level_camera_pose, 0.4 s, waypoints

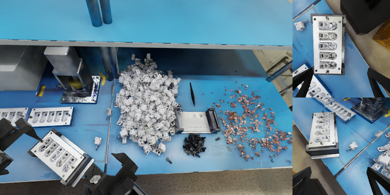R -91 445 14, -62 62 49, 62 0 78, 96. L -306 420 54, 28 95 -16, -52 1 -85, 95. Camera 553, 7 86 51, 100 -8 0
R477611254438562549562500578096 L424605264528595484448501415095

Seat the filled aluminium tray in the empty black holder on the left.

R477611254439562549562500578096 L422604262527595482447499415096
